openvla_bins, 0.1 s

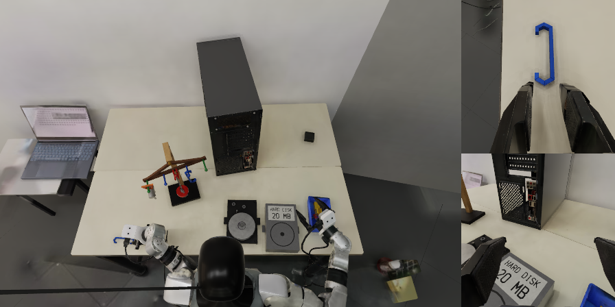R 282 196 1003, -52 -67 53, 85 -48 23, 81. L -388 344 1098, -68 35 64, 6 -85 53, 24. Camera 1147, -3 -53 -85

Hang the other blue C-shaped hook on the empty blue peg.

128 128 128 128 128 128 255 128 128 128 128 128 128 74
